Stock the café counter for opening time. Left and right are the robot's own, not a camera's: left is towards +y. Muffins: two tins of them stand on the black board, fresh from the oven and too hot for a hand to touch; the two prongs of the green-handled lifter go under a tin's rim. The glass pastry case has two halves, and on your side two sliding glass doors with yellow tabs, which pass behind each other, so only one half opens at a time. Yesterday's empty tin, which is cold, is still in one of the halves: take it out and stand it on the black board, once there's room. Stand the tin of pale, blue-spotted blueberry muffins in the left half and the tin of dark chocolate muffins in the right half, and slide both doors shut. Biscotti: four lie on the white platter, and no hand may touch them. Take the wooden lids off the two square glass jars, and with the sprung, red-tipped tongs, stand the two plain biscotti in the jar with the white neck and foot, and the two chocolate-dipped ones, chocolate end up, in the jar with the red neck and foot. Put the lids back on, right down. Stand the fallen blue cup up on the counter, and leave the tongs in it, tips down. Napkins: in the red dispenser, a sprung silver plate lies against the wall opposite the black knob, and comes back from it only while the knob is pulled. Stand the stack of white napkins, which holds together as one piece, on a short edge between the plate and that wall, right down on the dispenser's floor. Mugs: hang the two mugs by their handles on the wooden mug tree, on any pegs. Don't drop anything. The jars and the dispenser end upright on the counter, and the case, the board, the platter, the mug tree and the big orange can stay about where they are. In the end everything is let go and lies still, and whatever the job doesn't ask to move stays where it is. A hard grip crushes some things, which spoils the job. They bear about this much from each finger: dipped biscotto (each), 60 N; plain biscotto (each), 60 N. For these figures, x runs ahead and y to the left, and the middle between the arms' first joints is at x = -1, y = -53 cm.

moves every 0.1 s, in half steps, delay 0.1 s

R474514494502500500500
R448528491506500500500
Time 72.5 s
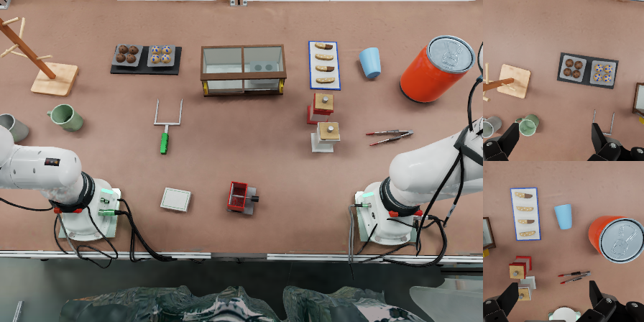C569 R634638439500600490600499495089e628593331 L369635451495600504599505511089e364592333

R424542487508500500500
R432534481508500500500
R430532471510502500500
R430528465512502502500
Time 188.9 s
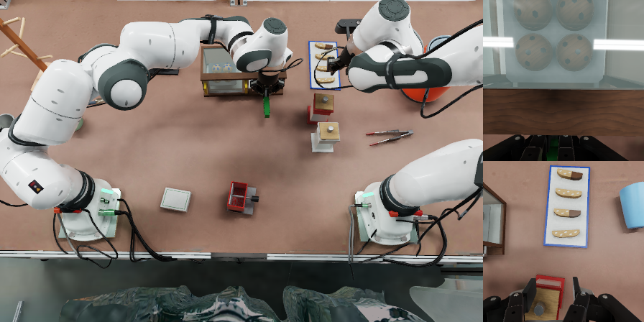C569 R586710414499597526600500503050e629589303 L524749415500600501600500502012e421647363

L502500512
L502500508
L502500506
L502500504
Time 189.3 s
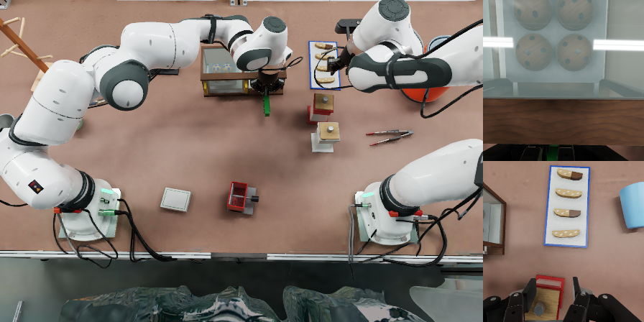C569 R586710414499597526600500503050e629589303 L524749416501600501600499502012e422648363

L502500504
L502500504
hold
hold
hold
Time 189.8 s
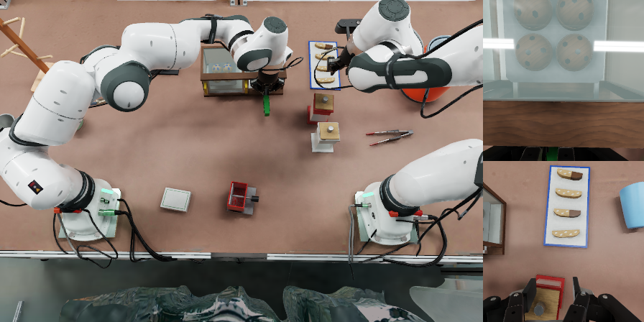C569 R586710414499597526600500503050e629589303 L525749417500600502600500502012e422648363

L502512500
L500522502
L500534502
L502540502
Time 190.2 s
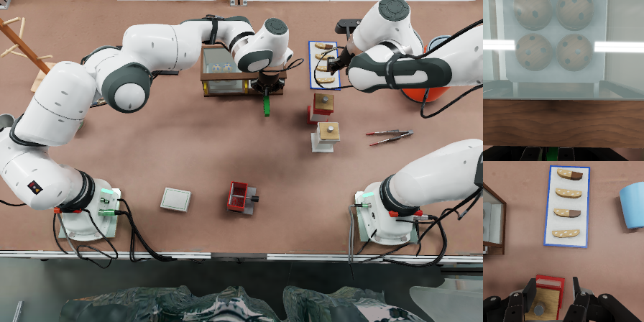C569 R586710414499597526600500503050e629589303 L524750417499600502600501502012e423648362

L504532502
L504522502
L504514502
L504508502
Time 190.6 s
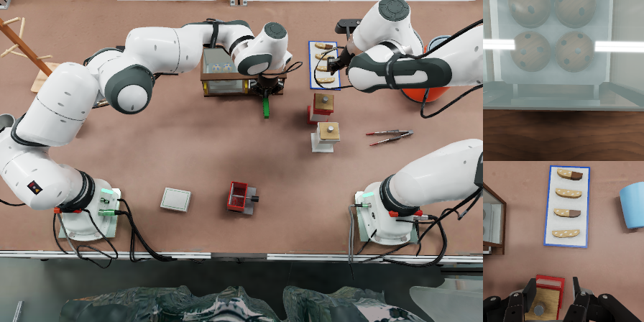C569 R586710414499597526600500503050e629589303 L524754417499600502600501502012e423650363

L504508488
L504508476
L502506462
L497506454
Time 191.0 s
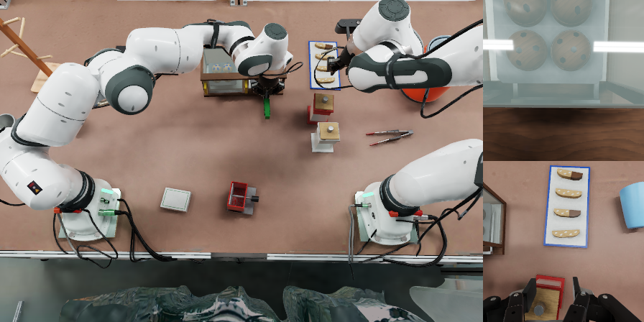C569 R586710414499597526600500503050e629589303 L526754416500600502600500501012e423650362

L492502460
L488498470
L484492480
L482492486
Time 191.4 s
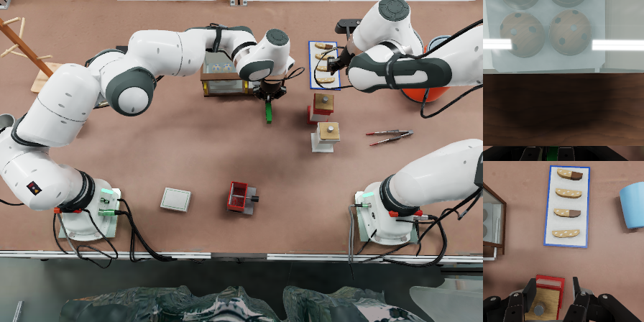C569 R586710414499597526600500503050e629589303 L527755412501600502600499501012e424650362

L482492488
L482492488
L480496488
L478502486
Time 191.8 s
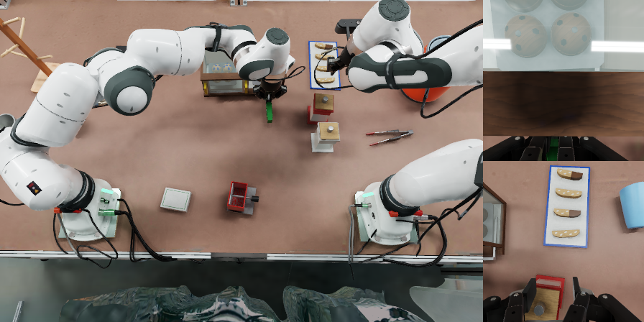C569 R586710414499597526600500503050e629589303 L527753412502600503600498502012e423648361

L480512462
L485516438
L493514422
L499506414
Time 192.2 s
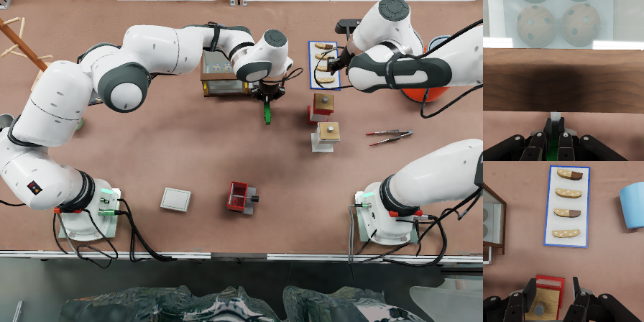C569 R586710414499597526600500503050e629589303 L525754407501600502600499503012e422643360

L499498406
L501494402
L501496422
L501494422
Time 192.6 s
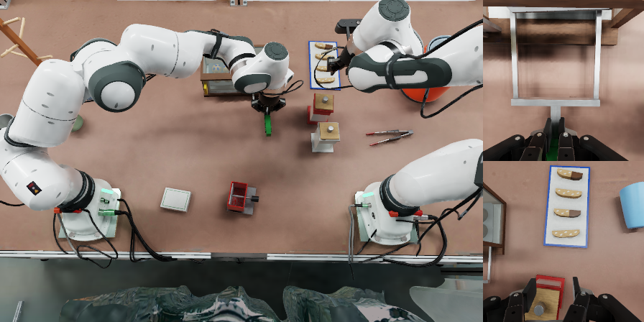C569 R586710414499597526600500503050e629589303 L525753395501600501600499503012e422638358

L501494426
L503494428
L503496446
L505496454
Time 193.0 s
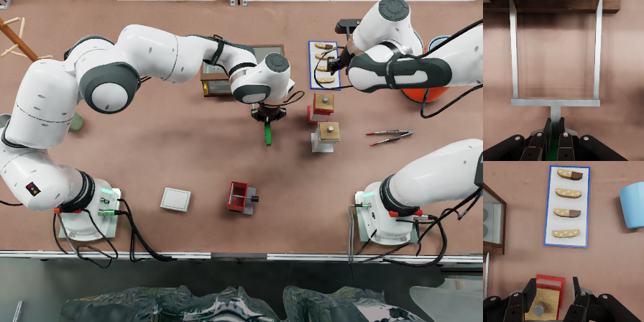C569 R586710414499597526600500503050e629589303 L525752385500600502600500503012e421633355

L506498462
L508498464
L510500464
L512500468
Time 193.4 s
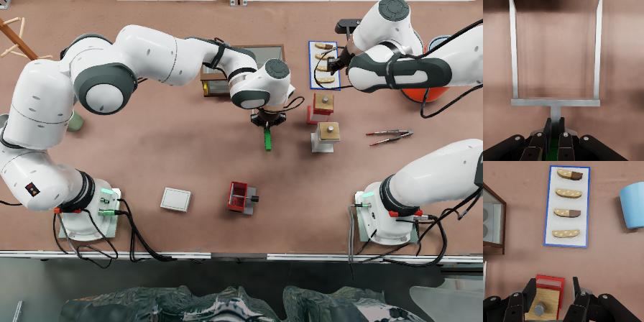C569 R586710414499597526600500503050e629589303 L524751379500600502600500503012e421630353

L512500470
L512498474
L512498474
L512498476
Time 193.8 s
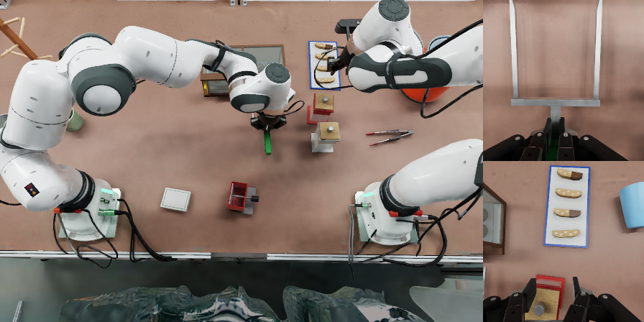C569 R586710414499597526600500503050e629589303 L524751376500600502600500503012e421629351

L512500480
L512500486
L514500490
L514502492
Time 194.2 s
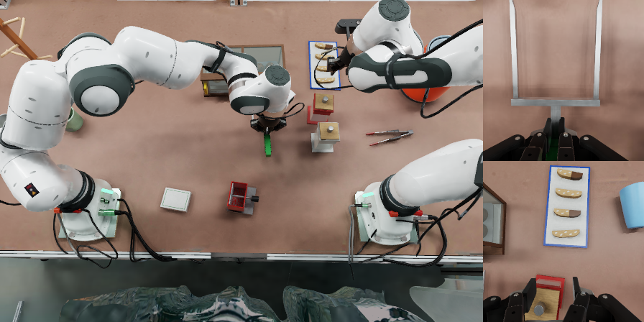C569 R586710414499597526600500503050e629589303 L524751374500600502600500503012e421628351

L514502492
L514502494
L512502498
L510502502
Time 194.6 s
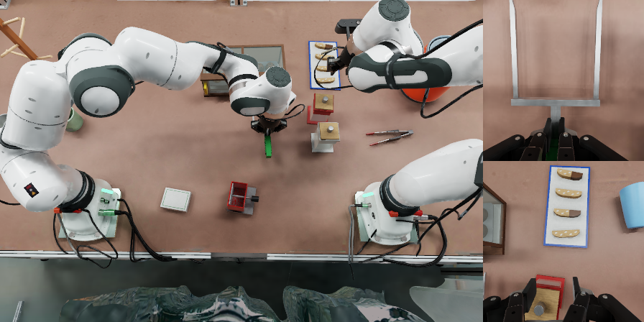C569 R586710414499597526600500503050e629589303 L525750373500600502600500502012e421628350

L508502506
L508502508
L506502506
L504504504
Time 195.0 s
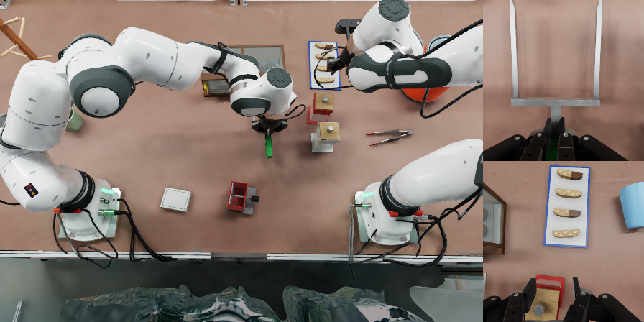C569 R586710414499597526600500503050e629589303 L525750373500600503600500502012e421628350

L502506502
L502508500
L500506500
hold
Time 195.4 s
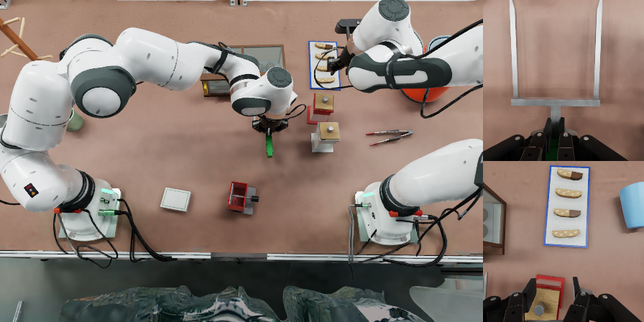C569 R586710414499597526600500503050e629589303 L526751373500600502600500502012e421629350

hold
hold
L498496498
hold
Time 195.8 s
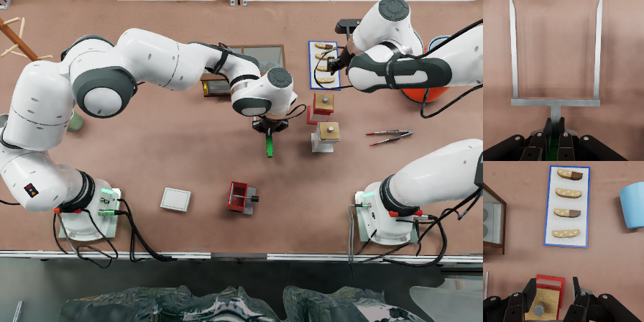C569 R586710414499597526600500503050e629589303 L526751373500600502600500502012e422629351

hold
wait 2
R472508498 L480498498
R442516497504500500500 L460498496
R416522497 L442498493
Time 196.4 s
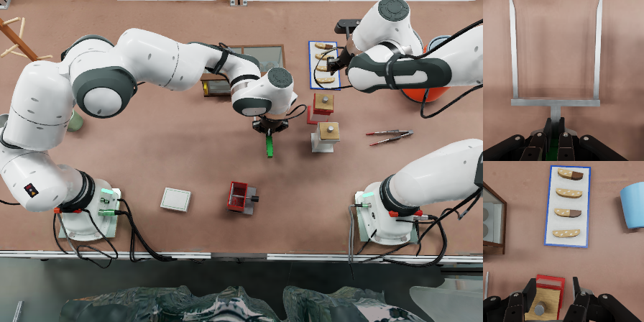C569 R584710413499596526600500504050e629589304 L526751373500600502600500502012e421629351

R422524499 L440496495
R420528501506502498500 L428492493
R420528505508502498500 L422490491
R412528507510502498500 L412488487
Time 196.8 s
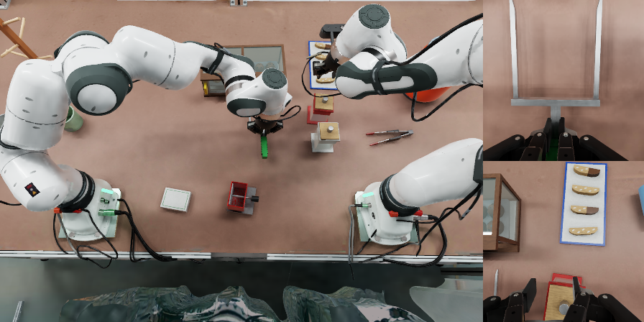C569 R572713412498596528600501504050e625589308 L519752373499600502600501502012e418625351

R428524507508502498500 L422488487
R426524507508502500500 L418488487
R424524509508502500500 L416488485
R416526509510502500500 L410490485
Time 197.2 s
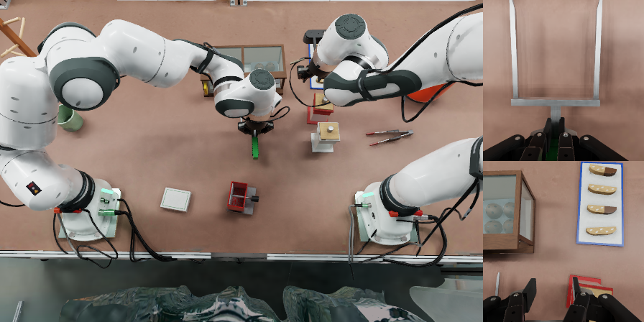C569 R561716411499595530600500503050e620590313 L511752372499600502600501502012e414620350

R430524507508502500500 L420490485
R426526507508502500500 L416490487500502498490
R422526509508502500500 L414488485
R410528509508502500500 L408488485
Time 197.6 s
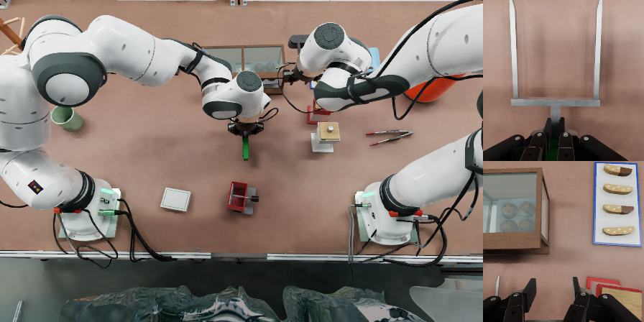C569 R549720411499594534600500503050e615591320 L501752371498600502600502502012e409615349

R424524507506502500500 L420488487
R422526505506500500500 L418488487
R420526505506500500500 L414488487
R412526503508502498500 L410488485
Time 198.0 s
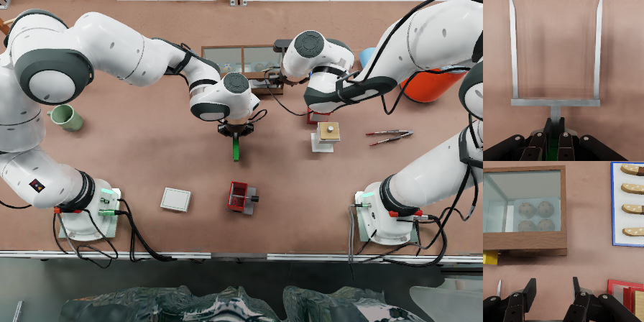C569 R538723411498593536600501503050e611593326 L493752370498600502600502502012e405611348

R426522503508502498500 L420488487
R422522503508502498500 L418486487
R418524503508502500500 L416486485
R412524503508502500500 L410486483500502494490
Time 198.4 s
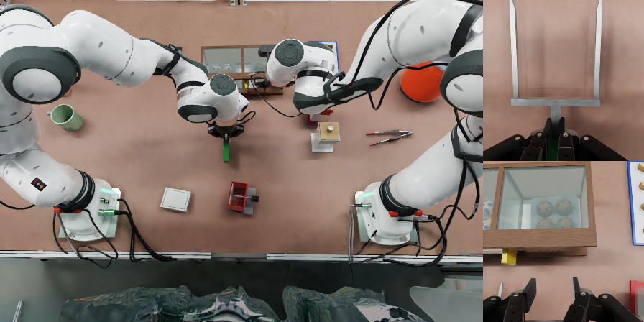C569 R525726410498592539600500503050e604596333 L483752369498600503600502501012e400606345

R426522505508502500500 L420486485
R422524505508502498500 L416484485
R418526509510502498500 L414484485
R410528509510502500500 L408484483498502496490
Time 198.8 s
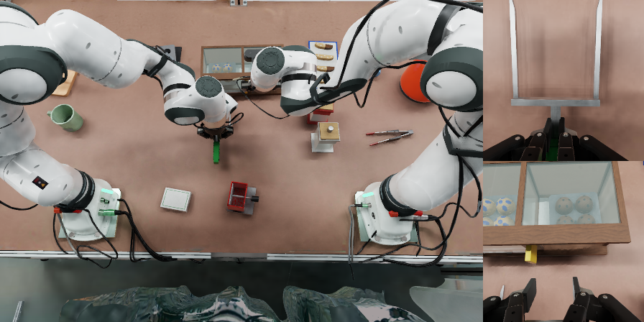C569 R515729409499591540600500503050e599600337 L475752368498600503600502500012e396603343

R424524509510502500500 L422486487
R446538525508502500500 L412484487
R464548538506502500500 L402484487
R481548546506502500500 L406486487
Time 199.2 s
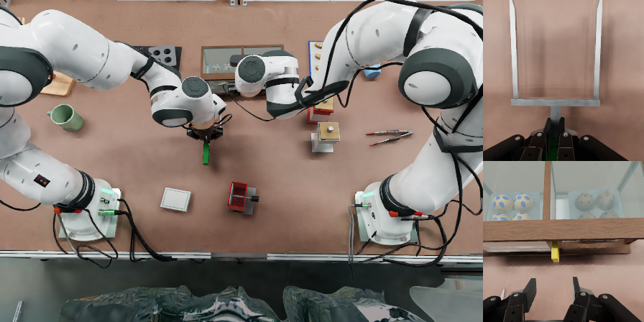C569 R504734409499591542600500503050e592605342 L465752366498600502600502499012e391600340

R487554552 L394486491
R489558552 L388484495
R489550544 L400484497
R488534532504500504500 L396484509
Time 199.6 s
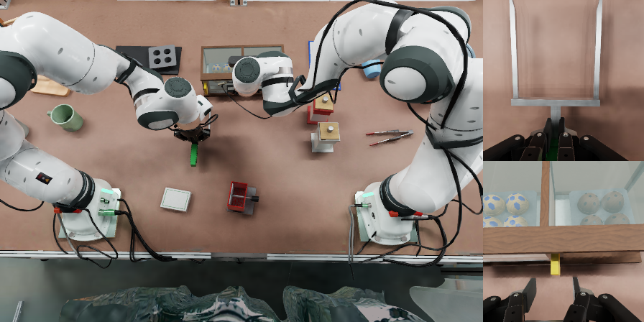C569 R504742415501590543600498502050e588611347 L453752365498600501600502499012e387596336

R488516518504498504500 L394484521504500496490
R488500510506498504500 L404486523504500496490
R490492506506498504500 L404488537506500496490
R492492506506500504500 L407490547506498496490
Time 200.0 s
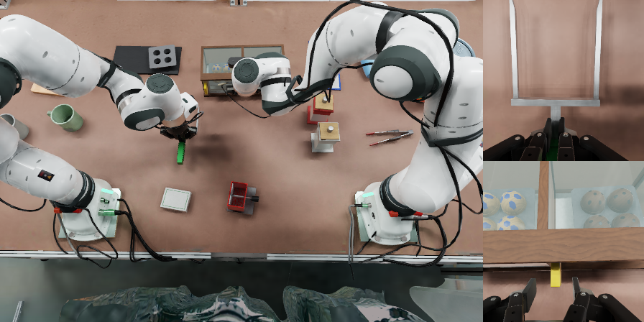C569 R503746418501591542600498502050e586614350 L441751367498600500600502498012e382594331

R496492506506500504500 L419490547506498496490
R498494504 L421494551504498496490
R500496502 L429498549504498496490
L435500547504498496490
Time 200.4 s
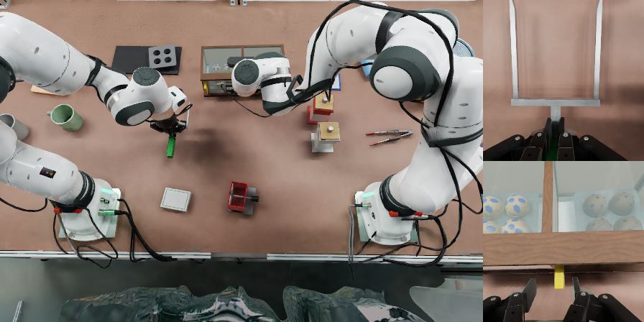C569 R502745418499590544600500502050e586614350 L432751374498600500600502497012e379593331

L446500535504498496490
L458508523504498496490
R504498498 L468514510504498496490
R504498498 L474520506
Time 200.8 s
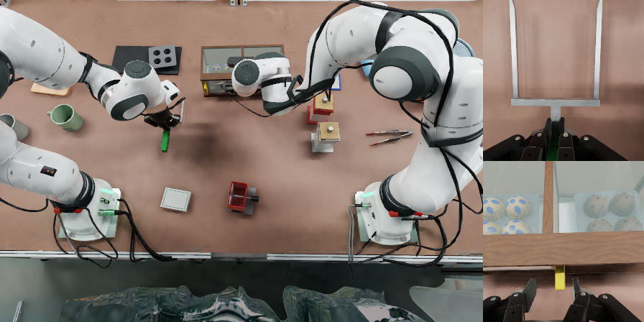C569 R502745419499589545600500502050e586614350 L426752380498600501600502498012e378593332

R504498498 L476526504
R504498498 L480528502
R504498498 L484530500
R504498498 L488524498
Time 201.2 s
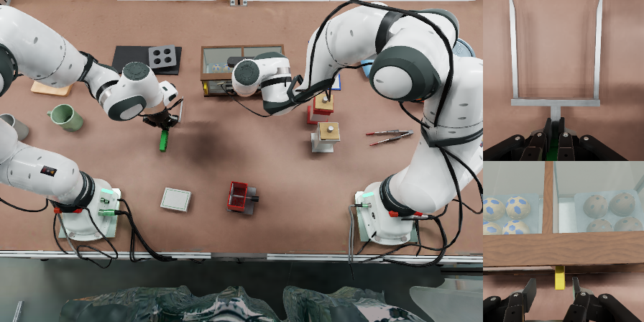C569 R502745419499589545600500502050e586614350 L424755381498600502600502497012e378594335

R502498498 L492524498
R502498498 L494522498
L496518498
L498514500
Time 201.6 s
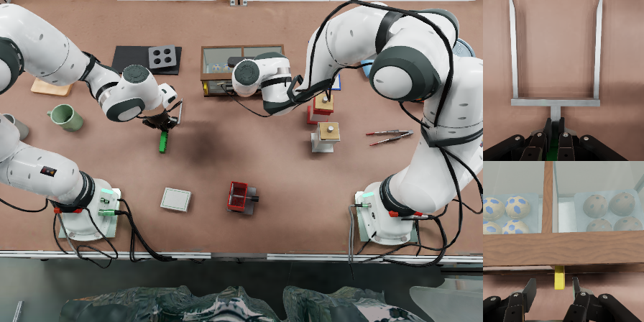C569 R502745419499589545600500502050e586614350 L423758380499600502600501497012e378595339

L500508500
L500504502
hold
hold
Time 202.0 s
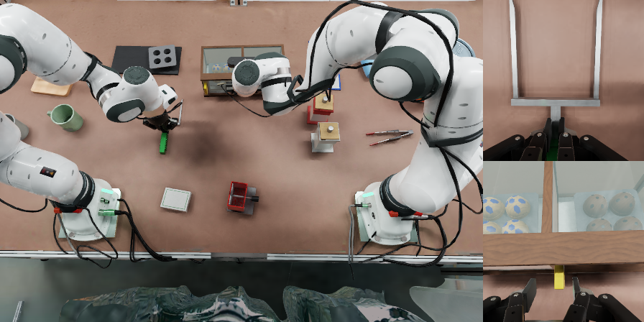C569 R502745418499589545600500502050e586614350 L423758380499600501600501498012e379596340

hold
L496504498
L496502494
L496502494
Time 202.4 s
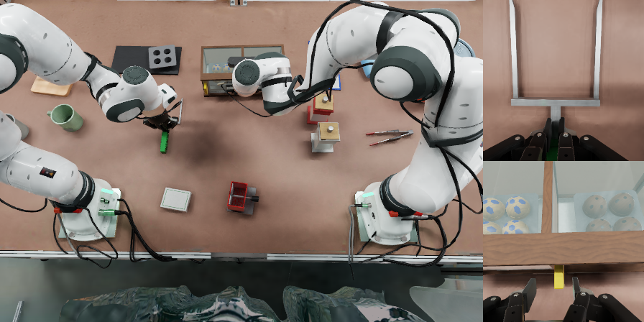C569 R502745418499589545600500502050e586614349 L424759381500600502600500499012e379596340

L496500494
L496498496
L498498498
hold
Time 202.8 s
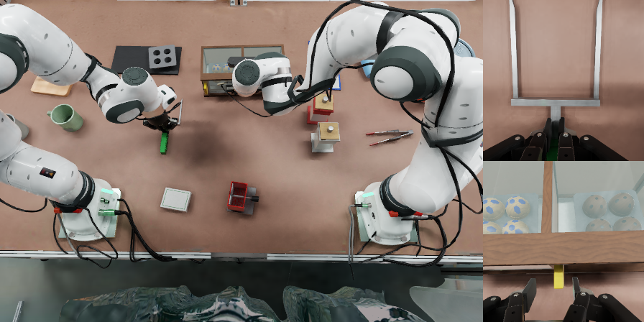C569 R502745418499589545600500502050e586614349 L423759380500600502600500499012e379596340

hold
hold
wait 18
L500500500500500500539
L500500500500500500538
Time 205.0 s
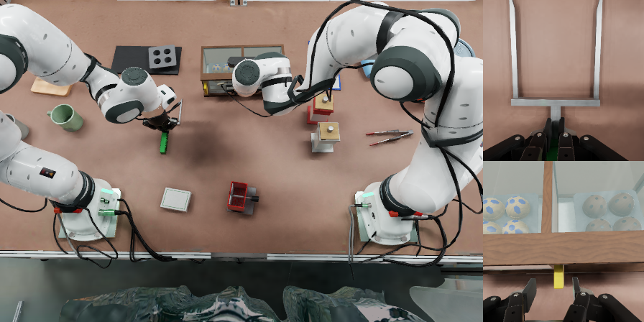C569 R502745418499589545600500502050e586614349 L423759380500600502600500499012e379596340

L500500500500500500538
L498500500500500500525
L498502498500500500512
hold
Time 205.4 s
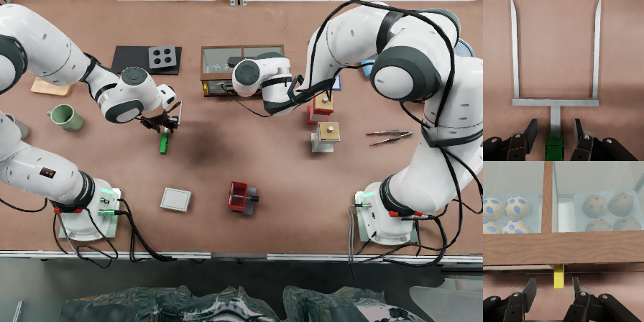C569 R502745418499589545600500502050e586614349 L423758381500600503600500499050e379596340

hold
hold
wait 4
R528500500 L502476502
R558500499496500500500 L500452504
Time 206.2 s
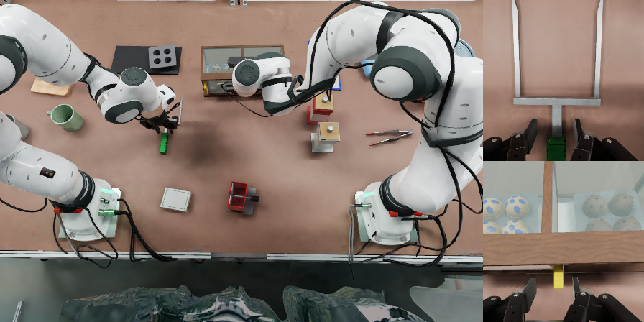C569 R502745418499589545600500502050e587613349 L423758380500600503600500499050e379595338

R584500499 L498430504500498500500
R600494499 L488414504
R604488499496498500500 L468414522500484502500
R602486495 L454420539500472502500
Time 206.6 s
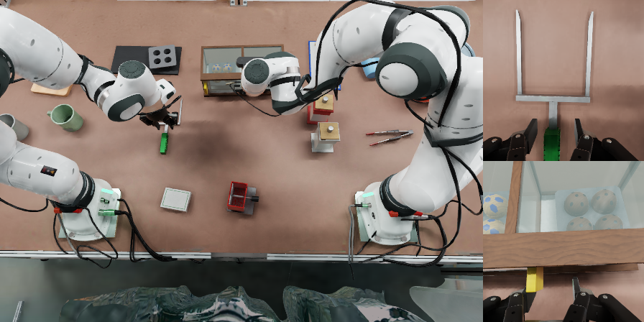C569 R512747419500590543600500501050e589611349 L424751382501600502600499501050e377593331

R582484495498496500500 L454442539500472500500
R582486495498494500500 L447462545498466500495
R586486495496494500500 L439478549496458498495
R568488495498492500500 L452490535494466498495
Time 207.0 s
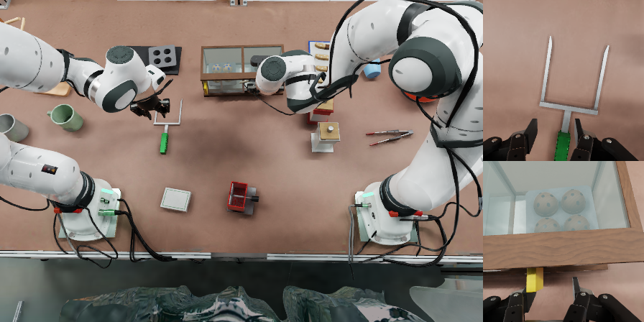C569 R523747419500591541600500499050e595607348 L418741388499600505599500516048e374590320

R574488495498492500500 L444492535492462496500
R578488495498492500500 L440488535494458496500
R566488495498494500500 L452486529494464496500
R574488495498494500500 L444482533494460496500
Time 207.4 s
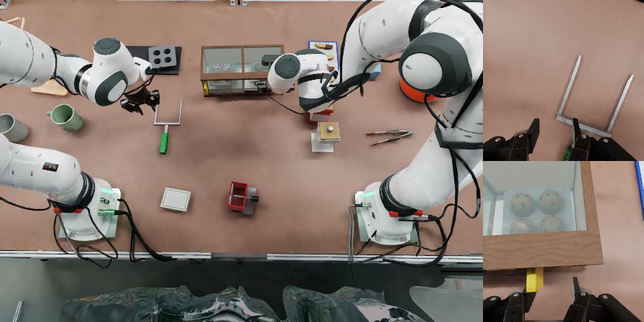C569 R534747419500592540600500499050e599605347 L407740395499600504593499537045e372590320

R580486495498494500500 L436480533494456496500
R568486495498492500500 L446482529496464496500
R548486493498492500500 L438480529496462496500
R528486494500492500500 L434480529496458496500
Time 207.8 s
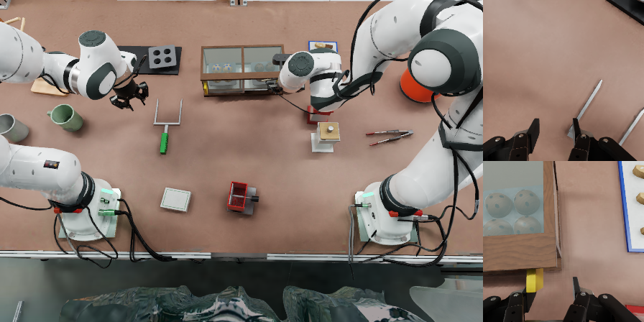C569 R543747419500592538600500499050e602603346 L397739399499600504585499553045e370590319

R514488494500492500500 L444484523494462496500
R508488496502494500500 L436482523494460496500
R506488496502494500500 L428482523494458496500
R506488498502494500500 L440482521496462496500
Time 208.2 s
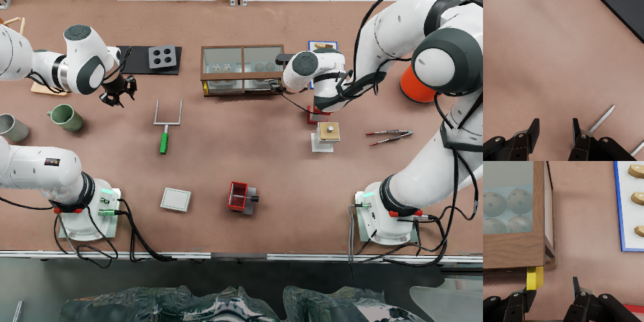C569 R544746419500592538600500500050e603602345 L388737402498600503574499567045e369590318

R506488498 L432480521496460496500
R506490500 L426480519496458496500
R506494502 L438482515496464496500
R504498502 L430480513496462496500
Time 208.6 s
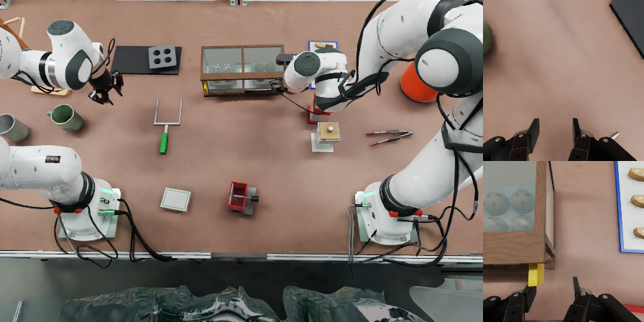C569 R544745418499592539600500502050e604601344 L377735404498600503560498580045e367589317

L424480511496458496500
L436482511496464496500
L428480509496460496500
L422478507496456496500
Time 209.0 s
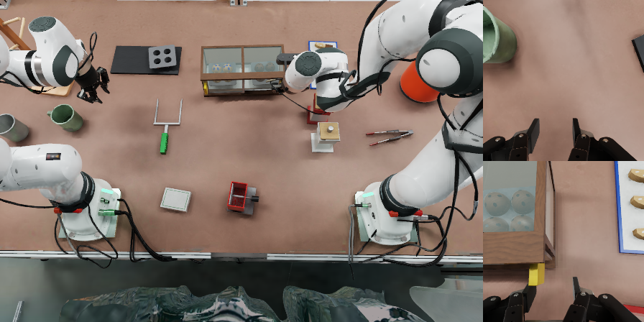C569 R544745418499592539600500502050e605601344 L365734405499600503541498591045e366589315

L436482507496464496500
L430480503496462496500
L424478501496458496500
L440482501496466498500
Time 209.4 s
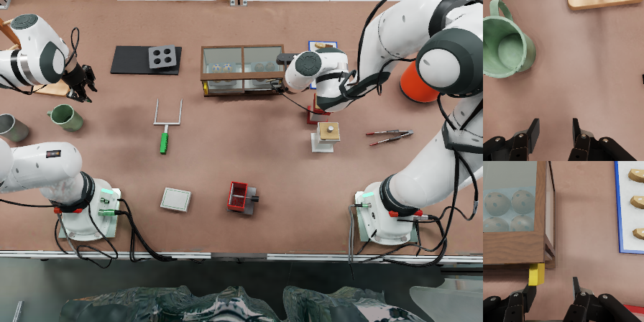C569 R544745418499592539600500502050e605601344 L355732405499600502521498598045e365589314

L432480497496462498500
L426478495496458498500
L440482497496466498500
L436480497496466498500
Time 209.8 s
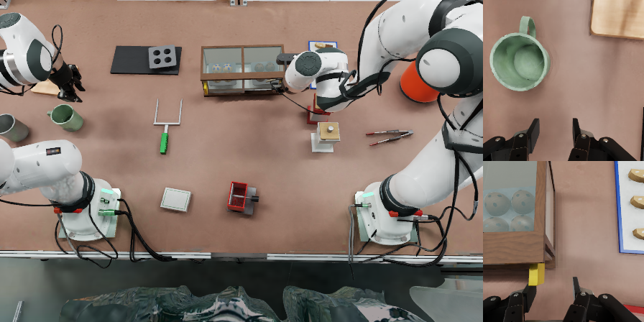C569 R544745418499592539600500502050e605601344 L346730404499600502504498600045e364589313

L440482499496468498500
L440482499496468498500
L452484501496476500500
L458486501496480500500
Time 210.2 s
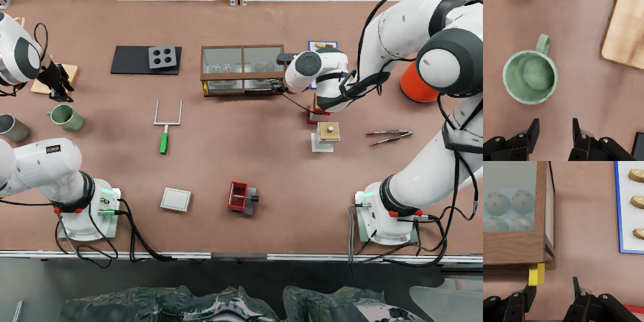C569 R544745418499592539600500502050e605601344 L338729403500600502487498599045e364589312

L464486502496482500500
L466486502494484498500
L466488502494484498500
L466488502496486498500
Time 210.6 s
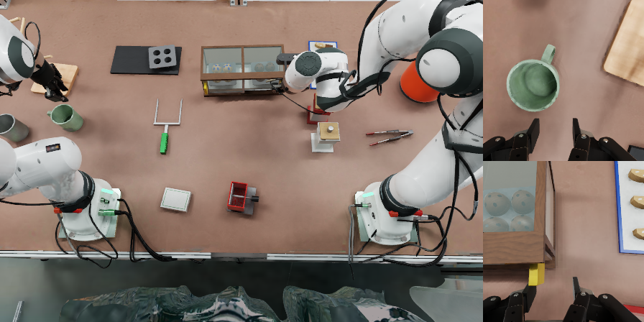C569 R544745418499592539600500502050e605601344 L334727403500600502477498597045e364589312

L468490502496488500500
L470492502496488500500
L472492502496488498500
L478492502496492498500
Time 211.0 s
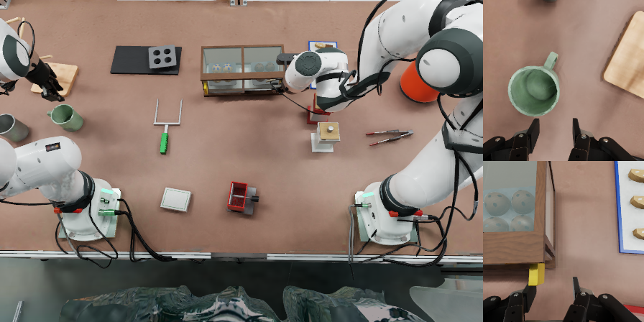C569 R544745418499592539600500502050e605601344 L331727402499600502471498596045e363589312

L482494502496496498500
L488494504
L490494504
L490494504
